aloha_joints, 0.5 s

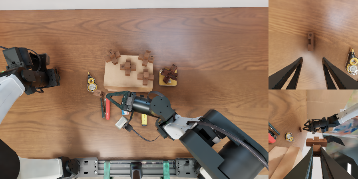R joints 42 111 29 82 -34 -96, 258 94 160, 27 96 0, -10 3 99, 17. L joints 16 103 61 -30 4 8, 358 361 60, 33 4 -94, 17 -98 2, 52. Camera 145 4 705, 25 1 -97, 0 -100 -1
[0.285, 1.795, 1.058, -0.518, 0.072, 0.136, 0.57, 0.724, 1.939, 0.504, 1.428, -0.591, -1.670, 0.19]

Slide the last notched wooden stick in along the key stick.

[0.286, 1.817, 1.083, -0.523, 0.060, 0.132, 0.57, 0.724, 1.939, 0.504, 1.429, -0.591, -1.670, 0.00]
